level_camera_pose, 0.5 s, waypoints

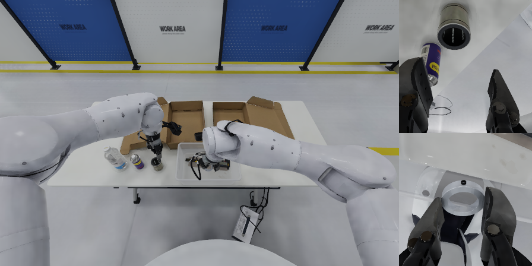R 34 627 282, -12 99 10, 97 10 23, 41. L -198 625 349, -8 99 -12, 53 -6 -85, 62. Camera 772, -1 81 59, 100 1 0
R509657321488599510597510523041 L450656337492599488553494415062

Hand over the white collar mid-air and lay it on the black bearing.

R503651319449577540582528550000 L459649333536589471571454448060
